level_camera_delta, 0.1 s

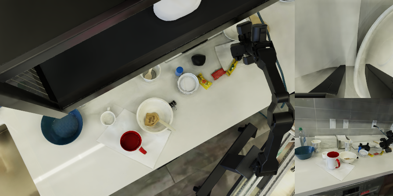R 426 1338 452, -11 83 55, -32 -56 77, 19. Camera 1358, 0 99 14, 100 0 0

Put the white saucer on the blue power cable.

R502486491502499501499
